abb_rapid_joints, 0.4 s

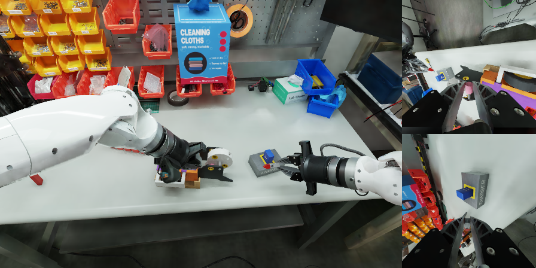R joints 71 -63 -118 -116 -144 35 21, 456 -261 112, 63 48 -61, -65 -11 -75, 11. L joints 137 57 -136 -95 0 -40 -22, 465 -15 141, 14 -52 -84, 17 85 -50, 13. Camera 96 17 658, 68 -8 -73, -12 -99 0
T_ROB_R: MoveAbsJ [70.5,-62.6,-117.9,-115.9,-144.2,35.0,21.2], vmax, fine, tool0;
T_ROB_R: g_MoveTo 11.4;
T_ROB_L: MoveAbsJ [136.8,57.4,-136.3,-95.4,0.3,-40.4,-22.3], vmax, fine, tool0;
T_ROB_L: g_MoveTo 12.9;

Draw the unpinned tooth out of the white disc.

T_ROB_R: MoveAbsJ [64.2,-63.2,-122.3,-104.6,-124.1,51.1,1.1], vmax, fine, tool0;
T_ROB_R: g_MoveTo 0.0;
T_ROB_L: g_MoveTo 0.0;
